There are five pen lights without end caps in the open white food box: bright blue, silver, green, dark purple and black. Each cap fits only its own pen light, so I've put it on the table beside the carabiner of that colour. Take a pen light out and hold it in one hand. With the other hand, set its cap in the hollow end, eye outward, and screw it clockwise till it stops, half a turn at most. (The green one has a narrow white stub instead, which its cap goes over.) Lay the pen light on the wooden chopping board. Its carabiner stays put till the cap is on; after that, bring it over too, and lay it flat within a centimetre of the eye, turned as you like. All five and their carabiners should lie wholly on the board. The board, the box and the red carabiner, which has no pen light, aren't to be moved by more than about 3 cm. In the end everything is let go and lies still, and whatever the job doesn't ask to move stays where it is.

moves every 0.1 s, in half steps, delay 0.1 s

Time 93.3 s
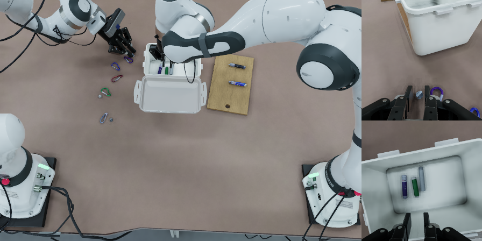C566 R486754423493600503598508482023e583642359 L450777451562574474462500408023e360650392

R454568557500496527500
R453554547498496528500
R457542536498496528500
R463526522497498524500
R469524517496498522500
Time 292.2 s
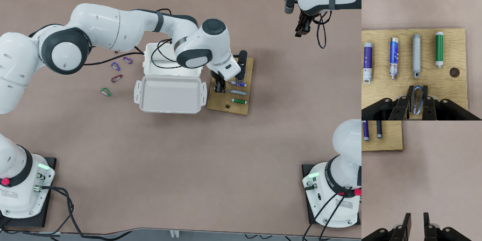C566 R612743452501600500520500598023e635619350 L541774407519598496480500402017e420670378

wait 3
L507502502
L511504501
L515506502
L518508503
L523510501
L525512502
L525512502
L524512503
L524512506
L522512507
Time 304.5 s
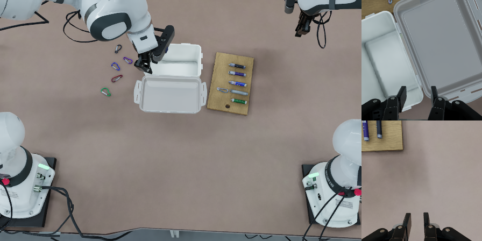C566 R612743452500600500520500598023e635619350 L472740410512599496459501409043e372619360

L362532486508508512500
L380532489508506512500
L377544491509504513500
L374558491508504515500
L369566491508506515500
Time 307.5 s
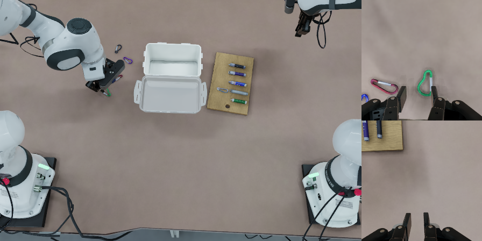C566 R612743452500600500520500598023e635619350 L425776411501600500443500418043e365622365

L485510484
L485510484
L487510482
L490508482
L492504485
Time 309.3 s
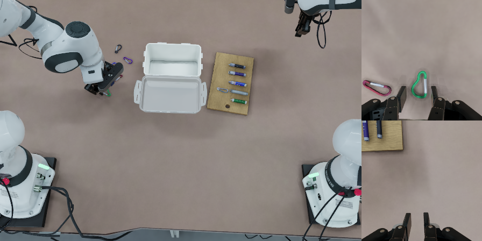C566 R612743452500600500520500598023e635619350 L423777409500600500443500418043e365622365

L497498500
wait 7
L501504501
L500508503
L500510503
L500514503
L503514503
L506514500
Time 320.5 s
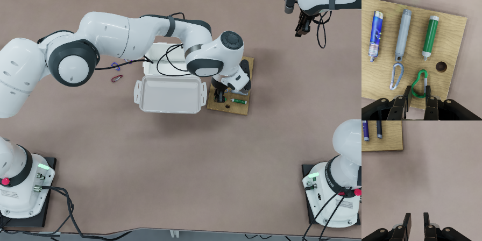C566 R612743452500600500520500598023e635619350 L536776399499600501500501400026e427670371

L509484495
L502490496
L497494497
L495498497
L493498498
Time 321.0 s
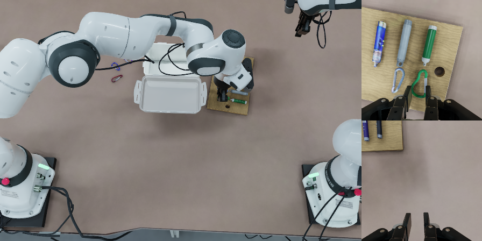C566 R612743452500600500520500598023e635619350 L538774399500600501500501400026e427670371

L493498498
L493498498
L493498498
L495498497
L495500497
L497500497
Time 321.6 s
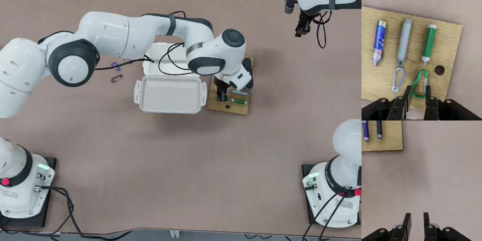C566 R612743452500600500520500598023e635619350 L538774399500600500500500400026e427670371

L499500496
L499500496
L499500496
L499502496
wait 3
L500504500
L503506500
L504508502
L506510500
L508510501
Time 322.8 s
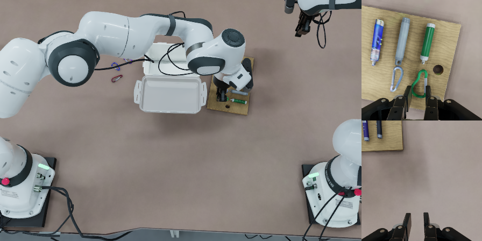C566 R612743452500600500520500598023e635619350 L537775398500600499500499400026e427670371

L510510502
L511508504
L512506505
L512504505
L512502505
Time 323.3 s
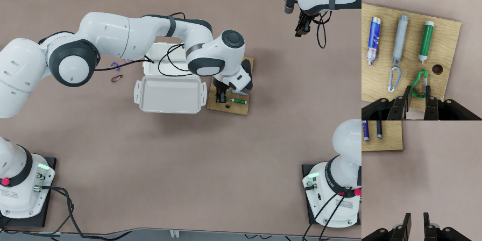C566 R612743452500600500520500598023e635619350 L537776398499600499500499400026e427671371

L514502507
L514502507
L514502507
L512502505
L508502503
L504502504
L498500504
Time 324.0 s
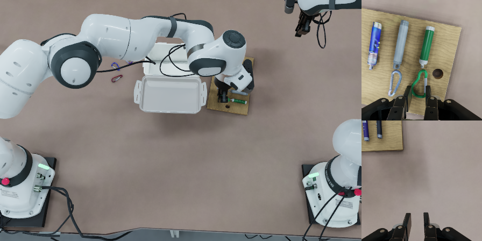C566 R612743452500600500520500598023e635619350 L539776398500600499500499400026e428672371

L497500503
L496498501
L496498501
L496498501
L496498501
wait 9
L497500500
L497504500
L497506500
L497506500
L499508499
L500508497
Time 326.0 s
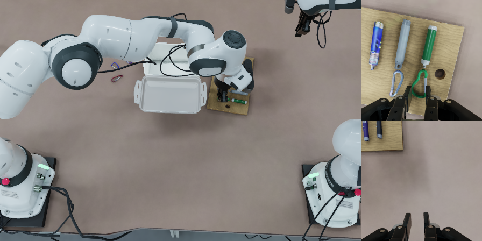C566 R612743452500600500520500598023e635619350 L539776399500600500500500400026e428672370

L500508497500500500514
L500508497500500500512
L500508497500500500512
L502508496500500500506
L499490496
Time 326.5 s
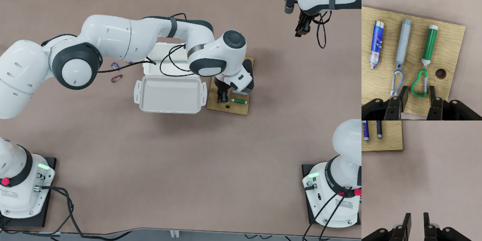C566 R612743452500600500520500598023e635619350 L539776399500600500500500400038e428672370

L498472494
L498424494500504500500
L498378494500508500500
L492342494499514499500
L486326493496518498500
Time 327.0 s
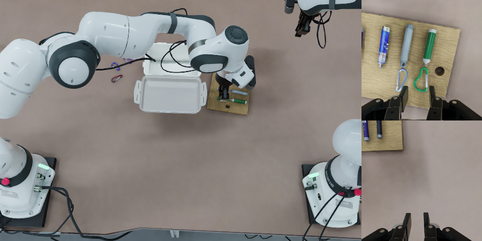C566 R612743452500600500520500598023e635619350 L540765399500600501497501400037e426666370

L447350507495520497500
L410382519495520497500
L387434526493518498500
L375472525493516498500
L381496520495516497500
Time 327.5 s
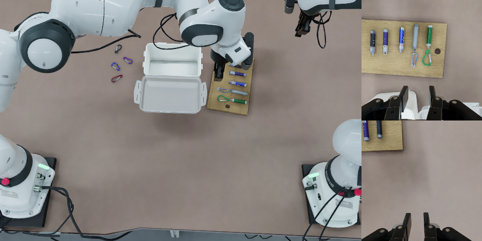C566 R612743452500600500520500598023e635619350 L528742406500600500485500401037e415651372

L413506505496512496500
L421504501496512496500
L422500502498512494500
L416494508496512493500
L429492507498510494500
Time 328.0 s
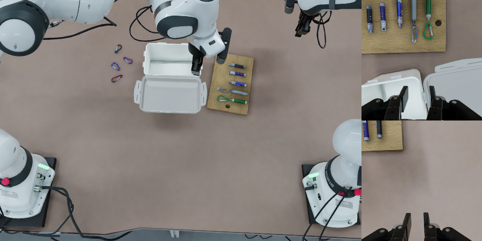C566 R612743452500600500520500598023e635619350 L512744410500600498476498403037e402642375

L424490511499510493500e434446486
L421490511499510493500
L414490515499512493500
L427490508499508493500
L424492511499510493500
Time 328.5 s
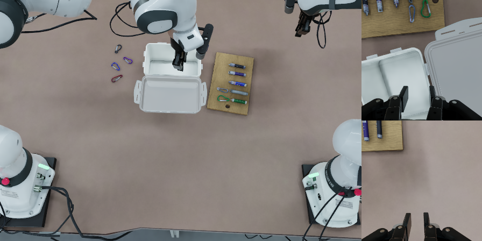C566 R612743452500600500520500598023e635619350 L497744416501600497470498405037e392635375

L423494512499510493500
L417496515499512493500
L433496512499508493500
L431498513499508493500
L428500513501510492500
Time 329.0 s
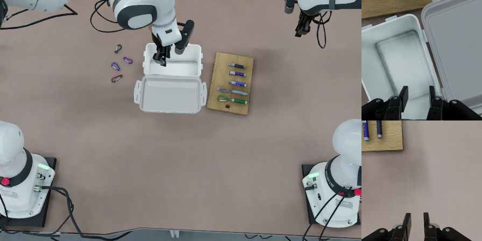C566 R612743452500600500520500598023e635619350 L483745421502600496464497407037e383631374

L421502516501512492500
L436500512502510493500
L431504513502508493500
L431506513502510493500
L424510517502512493500
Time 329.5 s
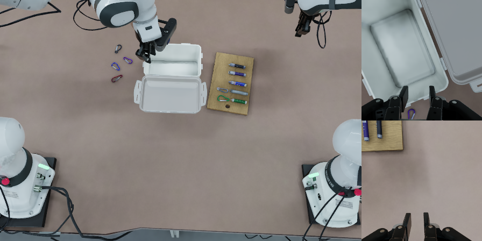C566 R612743452500600500520500598023e635619350 L469747425503600495457497410037e375628373

L438506512502508493500
L437508516502508493500
L437512516501510492500
L428516518502512493500
L444512515502508493500
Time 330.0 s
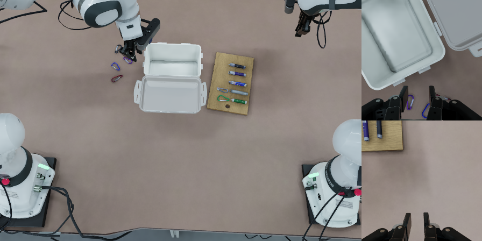C566 R612743452500600500520500598023e635619350 L455752430504600494450497413037e368627372

L441514515502508493500
L441516518503510492500
L434520521503512492500
L445516519505510493500
L443524521505510493500e475498496
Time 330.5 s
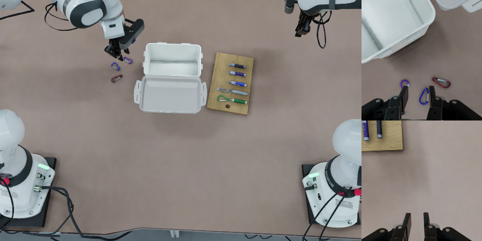C566 R612743452500600500520500598023e635619350 L441756434505600492445496417037e362627372

L443534523505510493500
L440542526505512493500
L459532520505508493500
L478542514506506495500
L496550511506504495500
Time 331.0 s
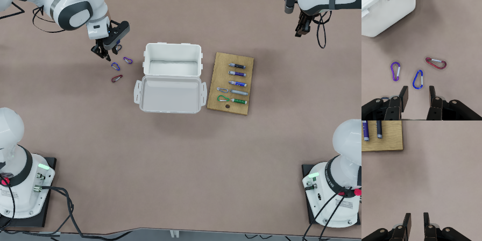C566 R612743452500600500520500598023e635619350 L430762437506600492441497419037e358628373

L507550507504504496500
L515552505503502495500
L519548507503500495500
L522542510504500496500
L521536511504498496500
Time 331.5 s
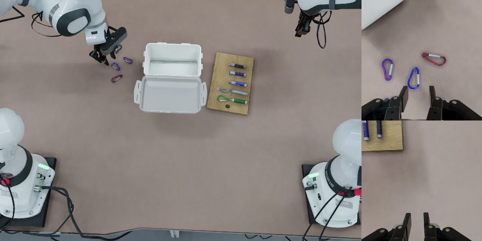C566 R612743452500600500520500598023e635619350 L428770437506599491439497421037e357631377

L522526513506498498500
L522522515507496496500
L523520517507496496500
L522520515506496498500
L520520514504496496500
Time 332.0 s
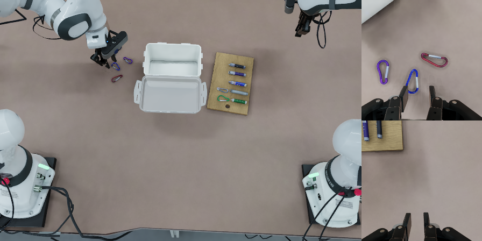C566 R612743452500600500520500598023e635619350 L428774436506599492439497421037e358633379

L522520515504496496500
L522516518504496496500
L522512518506498498500
L523508517506498498500
L523506517506498498500
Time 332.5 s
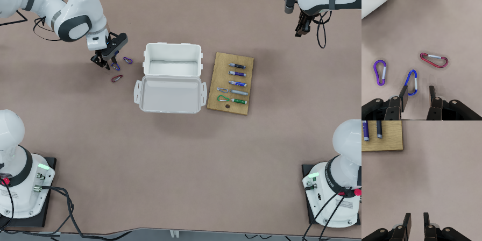C566 R612743452500600500520500598023e635619350 L428776436506599491439497421037e358634380

L523506517506496498500
L520506517506496498500
L518506514504496496500
L514506509
L507504505
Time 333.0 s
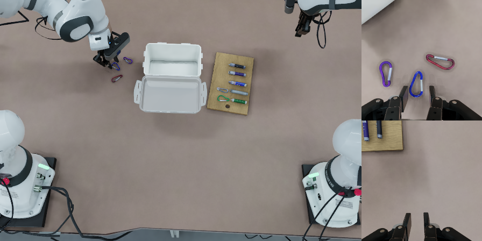C566 R612743452500600500520500598023e635619350 L431776438507600494440500420037e358635381

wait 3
L497496500
L497496500
L497496500
L497496500
L496496498
L496496498
L496496498
L497496497
L497496497
L497496497
L497496497
L497496497
L497498497
L497498497
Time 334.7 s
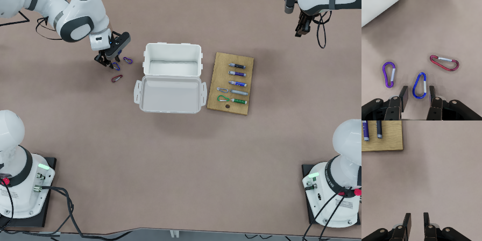C566 R612743452500600500520500598023e635619350 L431777439508600494440500420037e358636382

L499500496
L499500496
L499500496
L499504496
L500510497
L499514499
L500516500
L500516503
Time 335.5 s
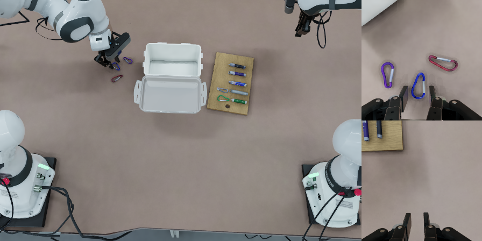C566 R612743452500600500520500598023e635619350 L431777438508600494440500420037e358636381

L501516504
L501516504
L504516504
L504516504
L505518503
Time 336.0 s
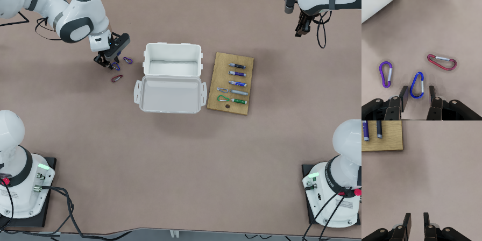C566 R612743452500600500520500598023e635619350 L430777438507600494440500420037e358636381

L507518502
L508516501
L510514502499500499495
L510512502499500499495
L508510503499500499492
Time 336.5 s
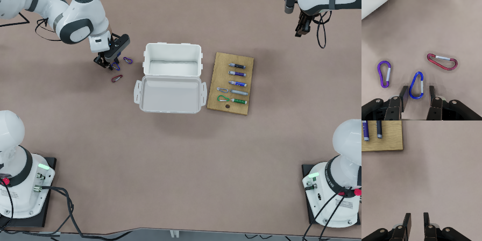C566 R612743452500600500520500598023e635619350 L430779438507600494440500420032e358636382

L507508505
L505508506500500500495
L504508504
L504508504
L503508503
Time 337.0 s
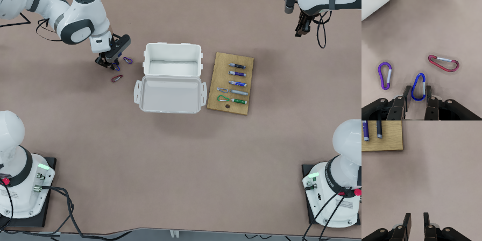C566 R612743452500600500520500598023e635619350 L431779438507600495440500420027e359637382

L501508501
L501508501
L501508501
L501508501
L501508501
L501508501
L500508500
L500508500
L500508500
L500508500
L500508500
L500508500
L500508500
L500508500
L500508500
L500506500499500499491
L500506500499500499491
L500504500499500499473
L500502500497500500477
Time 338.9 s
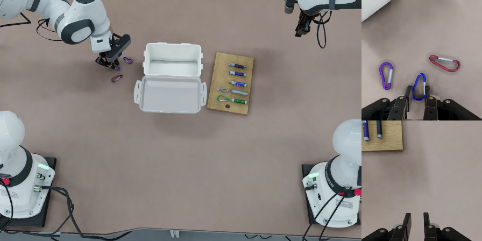C566 R612743452500600500520500598023e635619350 L431779438507600495440501420023e359636382

L511456498499498499477
L523410496499496499477
L550372490499490499490
L563346481496484501490
L571338475497480505490
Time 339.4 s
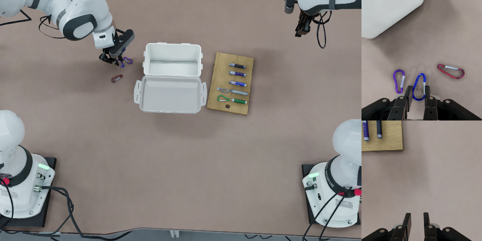C566 R612743452500600500520500598023e635619350 L439769439512599495443503418023e360634380

L578342468498478507490
L576372465498480507490
L573402465497484505490
L571426466496486504490
L554446471494488502490
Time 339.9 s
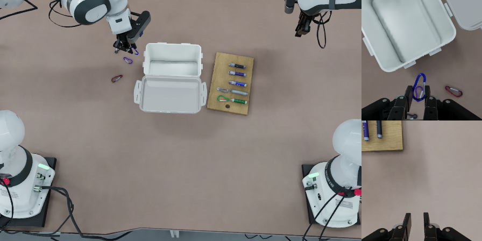C566 R612743452500600500520500598023e635619350 L456749436511599498452503412023e366627372

L559458470494488502490
L567464470494488502490
L581468468494488502490
L568474472493490501490
L575480473493490501490
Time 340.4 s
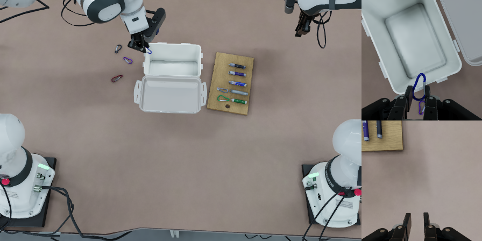C566 R612743452500600500520500598023e635619350 L469744433511599499458504409023e372628373

L578486476493488501490
L585490478493488501490
L572490482493490501490
L575490482494492502490
L577488485494492502490
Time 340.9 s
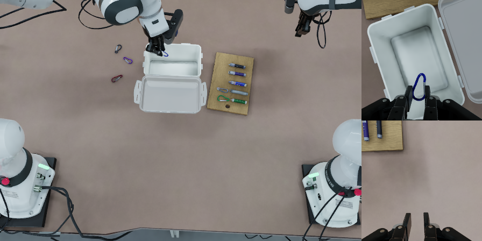C566 R612743452500600500520500598023e635619350 L484744429513599498465502406023e380631375

L586486485497490503490
L573486489497492503490
L577486488497492503490
L580486488499490501490
L589484488499490501490
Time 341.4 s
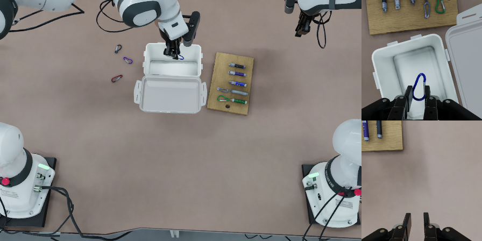C566 R612743452500600500520500598023e635619350 L498745426513599497472501404023e389637378

L573484489499492501490
L577490488497492503490
L580496488499492501490
L589500488499490501490
L574496490499492501490
